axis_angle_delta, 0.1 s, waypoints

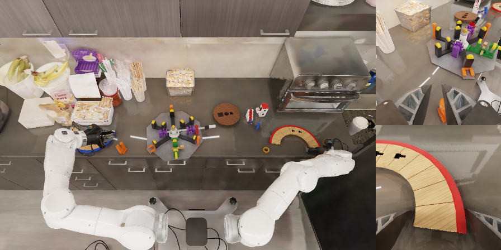R 470 -695 16, 64 -4 -77, -6 -100 1, 74. L 470 423 175, 50 -61 -62, -78 -62 -2, 14. Camera -111 26 1234, 51 1 -86, 1 -100 -1

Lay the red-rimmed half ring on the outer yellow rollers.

right position: 0.0 -0.1 -0.1; rotation: 0.66 0.18 0.73 0.7; gripper: 7.0
left position: 0.0 0.0 0.0; rotation: -0.26 0.92 0.29 0.3; gripper: 1.4
